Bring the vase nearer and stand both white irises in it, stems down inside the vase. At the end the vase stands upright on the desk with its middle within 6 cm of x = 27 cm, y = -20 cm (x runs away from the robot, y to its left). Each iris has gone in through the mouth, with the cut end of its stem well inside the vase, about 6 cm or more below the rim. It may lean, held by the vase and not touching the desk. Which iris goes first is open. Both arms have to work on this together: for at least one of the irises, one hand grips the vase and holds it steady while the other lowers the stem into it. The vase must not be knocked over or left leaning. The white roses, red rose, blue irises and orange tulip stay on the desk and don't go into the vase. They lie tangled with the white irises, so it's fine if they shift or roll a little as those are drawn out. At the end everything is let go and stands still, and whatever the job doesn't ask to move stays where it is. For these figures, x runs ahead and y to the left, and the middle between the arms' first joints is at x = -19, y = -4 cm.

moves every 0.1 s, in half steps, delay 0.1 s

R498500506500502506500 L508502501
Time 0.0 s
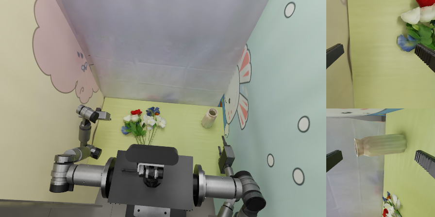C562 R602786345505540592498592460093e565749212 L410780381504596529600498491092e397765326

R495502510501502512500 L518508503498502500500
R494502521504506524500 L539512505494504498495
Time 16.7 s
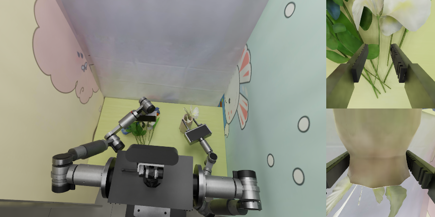C562 R551789389458516589409500458062e555768255 L478816384499600490600500498028e436750338

L498538496498500500491
L498550496498498500491
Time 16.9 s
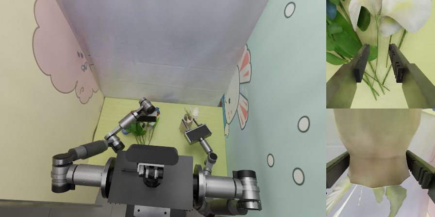C562 R551789389458516589409500458062e555768255 L479819383500600490600500498023e436750337

L500552494500498500492
L500552494500500500495
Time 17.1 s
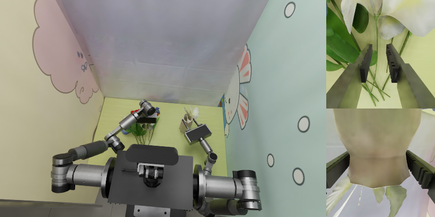C562 R551789389458516589409500458062e555768255 L479825383500599490600500499017e436751336

L500544494
L500534496
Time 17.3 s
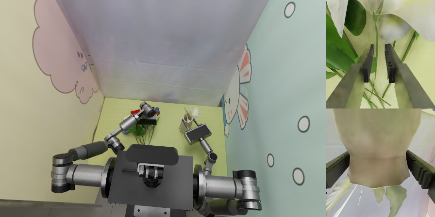C562 R551789389458516589409500458062e555768255 L479830382500599490600500499014e435752336

L500524498
L500514498
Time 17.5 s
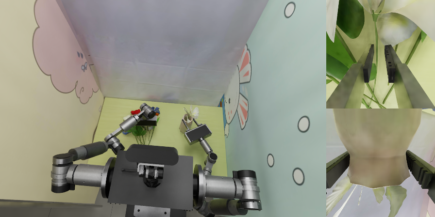C562 R551789389458516589409500458062e555768255 L478833382500599490600500500014e435752335

L500506498500500500495
L500500500500500500495
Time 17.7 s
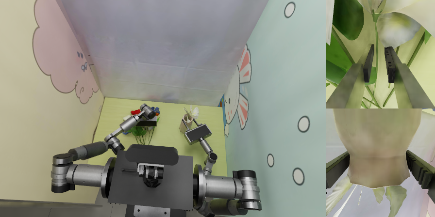C562 R551789389458516589409500458062e555768255 L478834382500599490600500500013e435752335

L498500500500500500495
L500500500500500500495
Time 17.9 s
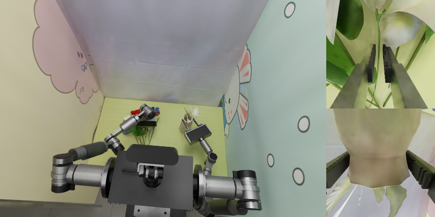C562 R551789389458516589409500458062e555768255 L478835382500599490600500500008e435752335

L500500500500500500495
hold
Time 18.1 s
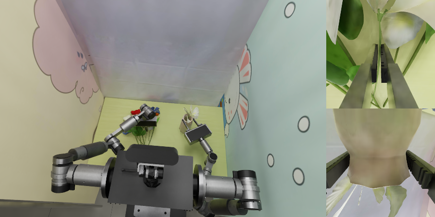C562 R551789389458516589409500458062e555768255 L478835382500599490600500500004e435752335

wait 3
L500500500500500500506
hold
L502496504504502498500
L505490508508504497500
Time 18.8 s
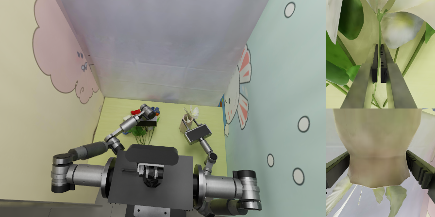C562 R551789389458516589409500458062e555768255 L479834382500600490600500499003e435753335

L507478517516506499500
L512468527522506498500
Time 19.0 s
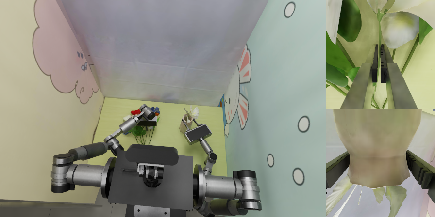C562 R551789389458516589409500458062e555768255 L479833384501600495600499497003e434754334

L511460537530504496500
L510454545536504493500
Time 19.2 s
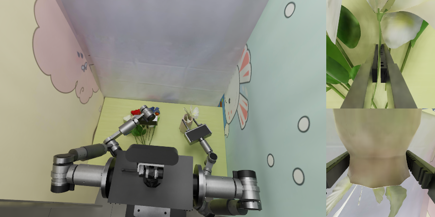C562 R551789389458516589409500458062e555768255 L481828387503600505600498495003e433757332

L506448544534502493500
L504442544534500493500
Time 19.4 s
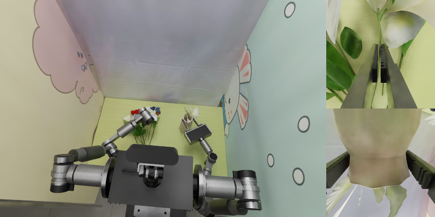C562 R551789389458516589409500458062e555768255 L482823392505598518600496493003e430760329

L502440530530500496500
L501440516524500496500
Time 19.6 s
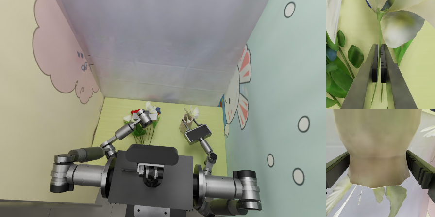C562 R551789389458516589409500458062e555768255 L482816397508595530600494492003e428762328

L498458506516500497500
L498474500508500499500
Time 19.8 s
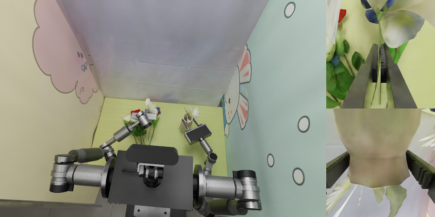C562 R551789389458516589409500458062e555768255 L483810398510592538599493492003e426763326

L500488500
hold
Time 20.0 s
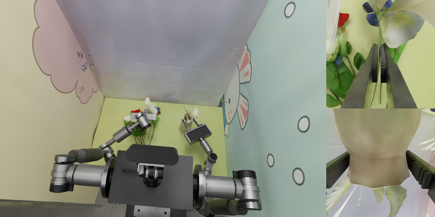C562 R551789389458516589409500458062e555768255 L483808398509591540599493492003e426764326

hold
hold
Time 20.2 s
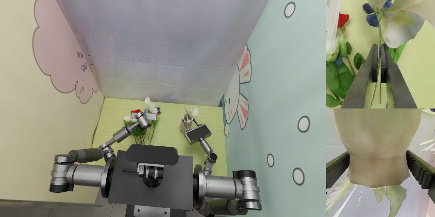C562 R551789389458516589409500458062e555768255 L483807398510591540599493491003e426764326

L506488498504502496500
L514474495505506494500
L529448490513514489500
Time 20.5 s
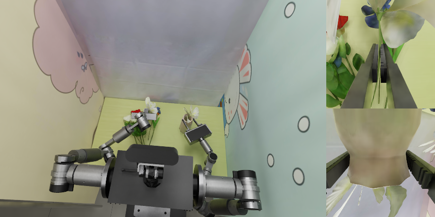C562 R551789389458516589409500458062e555768255 L484805398512590542599492490003e425764325

L543424487519518484500
L553408482522522480500
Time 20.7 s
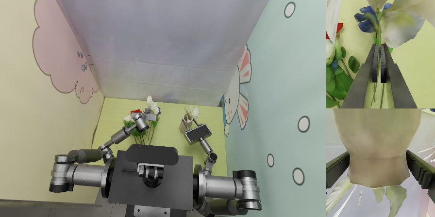C562 R551789389458516589409500458062e555768255 L488798397519587546598487484003e424765325

L561394479526528476500
L561390479526528476500e504510480
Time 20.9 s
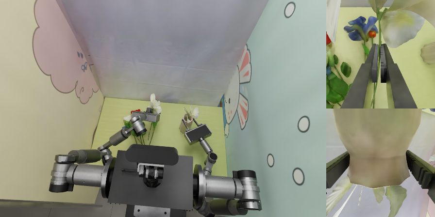C562 R551789389458516589409500458062e555768255 L494787394530580552594481473003e423766323

L563388479526528476500e514508479
L565392479526528474500
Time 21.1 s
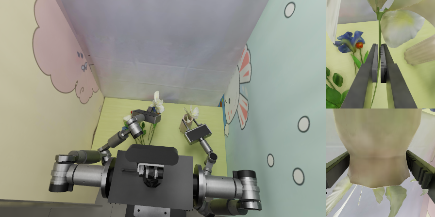C562 R551789389458516589409500458062e555768255 L500775392543571555589477461003e423767322

L563396479528528474500
L561412479528528474500
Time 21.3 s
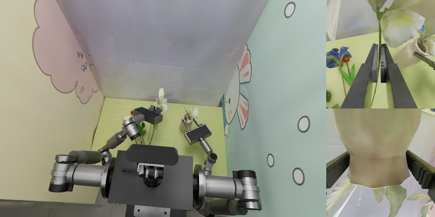C562 R551789389458516589409500458062e555768255 L508763390556560557581473449003e423767321

L559428481528530474500e486518473
L559444481530530472500e477522464
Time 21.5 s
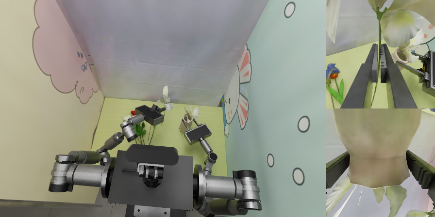C562 R551789389458516589409500458062e555768255 L514754388568547556572472436003e421769320

L557456481530530472500
L555460480530532472500
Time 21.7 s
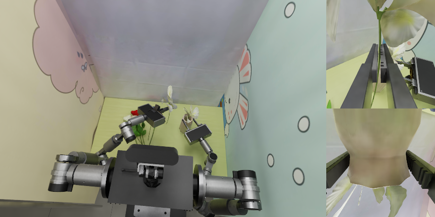C562 R551789389458516589409500458062e555768255 L521747385579532552560472425003e417771317

L555460482530532472500
L547466486526528476500e464490523
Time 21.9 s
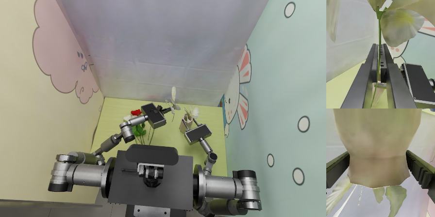C562 R551789389458516589409500458062e555768255 L527743383588517544547476415003e412771317

L541470489522524478500e473484532
L529476490515516485500
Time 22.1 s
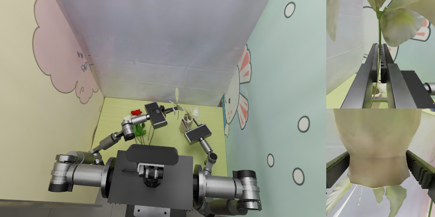C562 R551789389458516589409500458062e555768255 L533739381593506535536481409003e408770320

L516486495509510491500
L508492497504504496500
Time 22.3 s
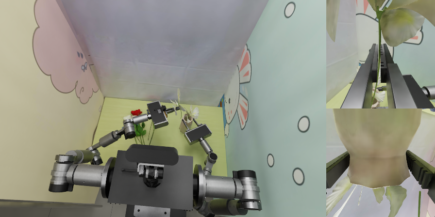C562 R551789389458516589409500458062e555768255 L535737381595499531530484406003e405768324

hold
hold
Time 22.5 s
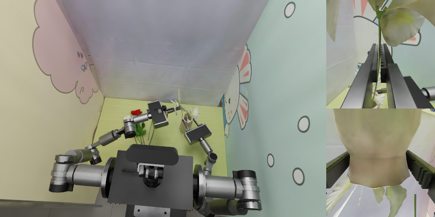C562 R551789389458516589409500458062e555768255 L536737380595499530529485405003e404767325

hold
hold
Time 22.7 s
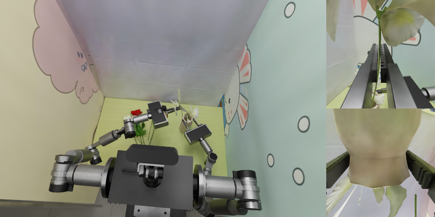C562 R551789389458516589409500458062e555768255 L536737380595499530529485406003e405767325

L504504504
L510506505
L523512506
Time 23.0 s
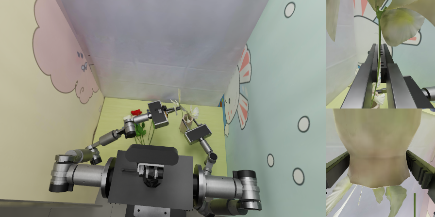C562 R551789389458516589409500458062e555768255 L536738381595499530529485406003e405767325

L531516510502500500500
L529522510
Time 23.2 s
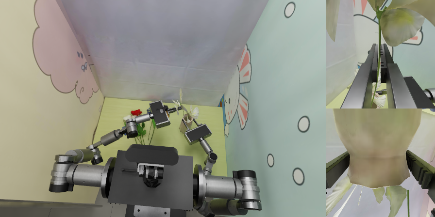C562 R551789389458516589409500458062e555768255 L539740382595499530529485406003e407767326

L525526508
L519532507
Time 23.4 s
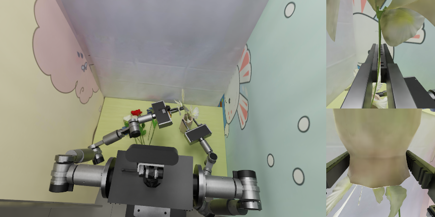C562 R551789389458516589409500458062e555768255 L542742383595499530529486406003e409766326

L512536503
L510546503500502504500e507506491
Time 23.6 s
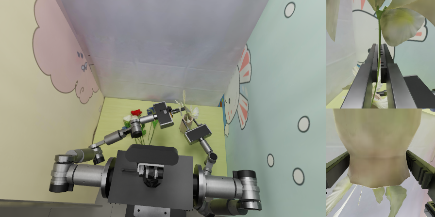C562 R551789389458516589409500458062e555768255 L544746384595498530529486405003e410766326

L510556503e507504493
L512562501496500504500
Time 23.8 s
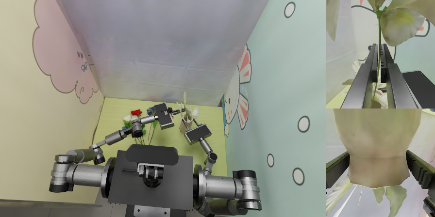C562 R551789389458516589409500458062e555768255 L545751384596500529529487405003e410767326

L512566503496500506500
L510560503496500506500
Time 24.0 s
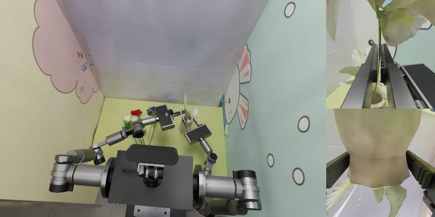C562 R551789389458516589409500458062e555768255 L546759384596502529529486405003e411766326

L508556503
L506552502498500504500
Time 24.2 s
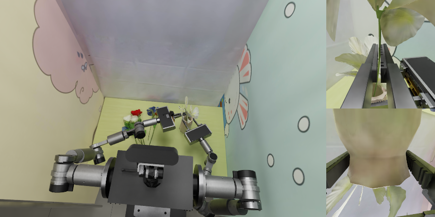C562 R551789389458516589409500458062e555768255 L548765384596504529529486405003e411766327

L504548504
L504540502500500502500
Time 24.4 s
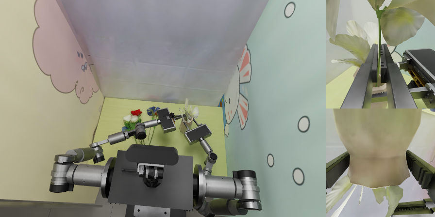C562 R551789389458516589409500458062e555768255 L548771384596506529529485406003e411765329

L502534502e501492510
L502526502500500502500
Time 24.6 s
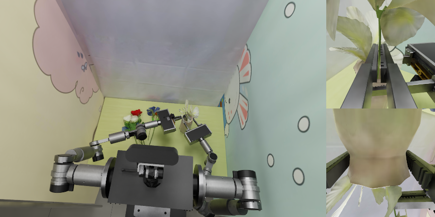C562 R551789389458516589409500458062e555768255 L549775385595507529530485406003e410763331

L502524500
L502516500
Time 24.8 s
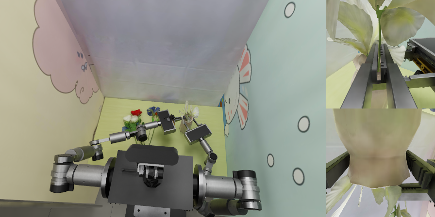C562 R551789389458516589409500458062e555768255 L549778385595507529530486406003e411763332

L502510500
L500504500
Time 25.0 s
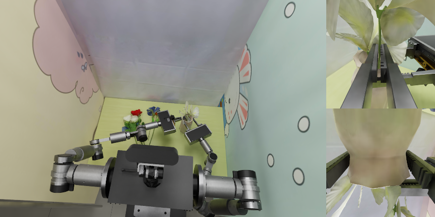C562 R551789389458516589409500458062e555768255 L549780385595507529530486406003e411762332

hold
hold
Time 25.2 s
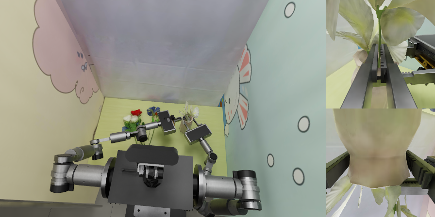C562 R551789389458516589409500458062e555768255 L549780385595508529530486406003e411762332

hold
L500500500500500500514
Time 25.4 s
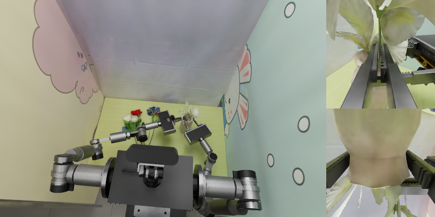C562 R551789389458516589409500458062e555768255 L549780385595508529530486406003e411762332

L500500500500500500513
L500500500500500500506
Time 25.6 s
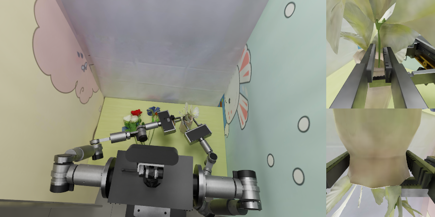C562 R551789389458516589409500458062e555768255 L549780385595507529530486406013e411762332

hold
hold
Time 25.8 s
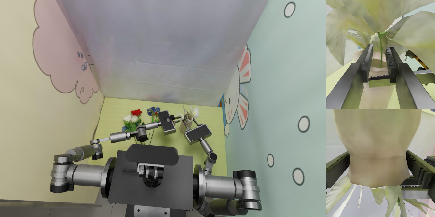C562 R551789389458516589409500458062e555768255 L549780385595507529530486406016e411762332

hold
hold
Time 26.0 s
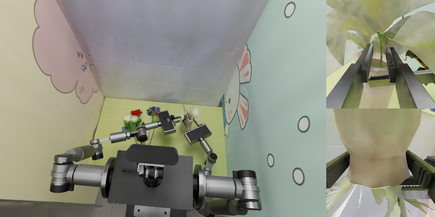C562 R551789389458516589409500458062e555768255 L549780385595508529530486406016e411762332

hold
L492498497
L481498493
R500500500500498500521 L461498487
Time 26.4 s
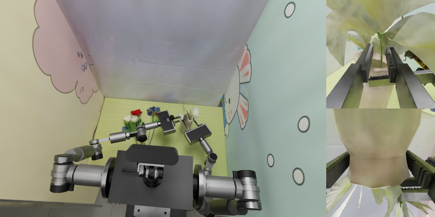C562 R551789389458516589409500458062e555768255 L548780385595507529530486406016e409763332

R500500500500498500521 L445498484
R500500500500500500516 L436502481500496502517
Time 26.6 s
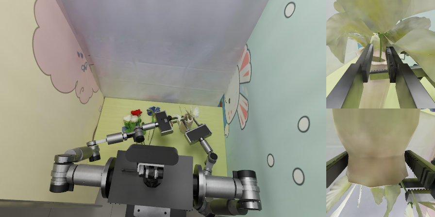C562 R551789389458516589410500457072e555768255 L543779383595507529530486406016e405764329

L432500479500494502517
R503502492 L436504479498490500514
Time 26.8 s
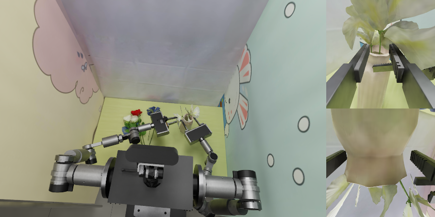C562 R551789389458516589410500457081e555768255 L536778381595507531531486406029e399768324

R507500483 L438504483498486500507
R515500467 L457506483498490500500
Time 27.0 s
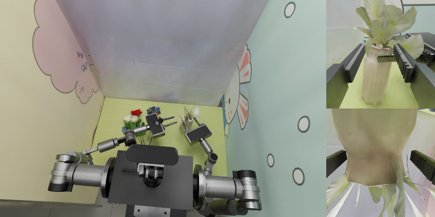C562 R551789388458516589409500457081e555768254 L529778379593507535536486408038e395771315

R522500454 L473506490500492502500
R526502446 L488502497
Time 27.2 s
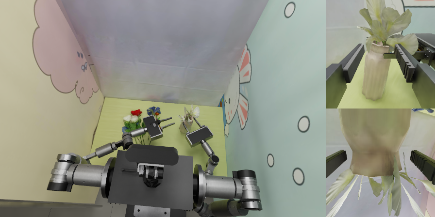C562 R553789384458516589409500458081e556767251 L525779378592508538539486409039e394774308

R527502442
R526502444
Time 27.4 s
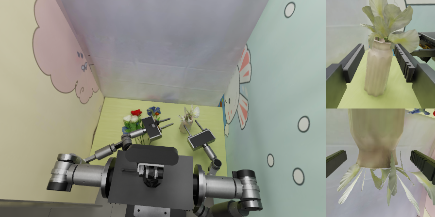C562 R556789378458516589409500458081e556766247 L524779377592508539540486410039e394775305

R524502448
R517502463
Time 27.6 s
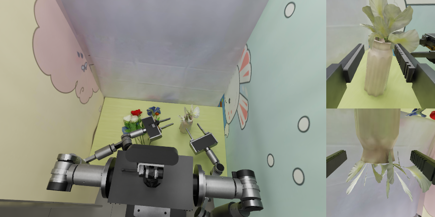C562 R559789372458516589409500458082e557765242 L524779377592508539540486410039e394775305

R510500477
R505500490
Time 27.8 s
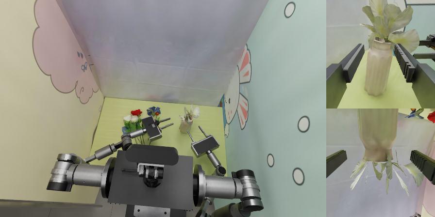C562 R561790369458516589409500458082e557765240 L524779377592508539540486410039e394775305

hold
hold
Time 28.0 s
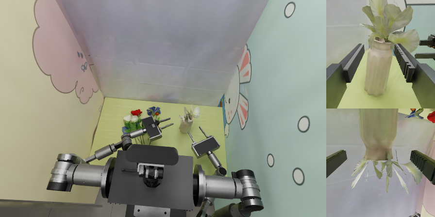C562 R561790368458516589409500458082e558764239 L524779377592508539540486410039e394775305

hold
hold
